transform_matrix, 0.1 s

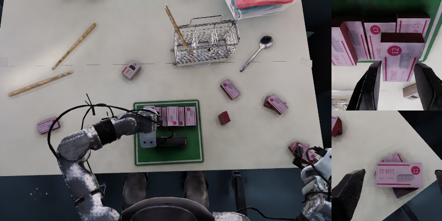R 165 -459 80, 58 -40 -71, -57 -82 0, 79. L 300 54 60, 27 0 -96, -1 100 -1, 36. Camera 149 7 863, 21 -1 -98, -1 -100 1
right matrix: 0.582 -0.573 0.577 0.165 -0.407 -0.820 -0.403 -0.459 0.704 -0.001 -0.710 0.080; gripper: 0.079
left matrix: -0.963 -0.013 0.270 0.300 -0.014 1.000 -0.003 0.054 -0.270 -0.006 -0.963 0.060; gripper: 0.036

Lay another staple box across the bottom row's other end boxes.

right matrix: 0.580 -0.577 0.575 0.166 -0.408 -0.816 -0.409 -0.461 0.705 0.003 -0.709 0.049
left matrix: -0.964 -0.010 0.267 0.299 -0.012 1.000 -0.003 0.056 -0.267 -0.006 -0.964 0.045; gripper: 0.024
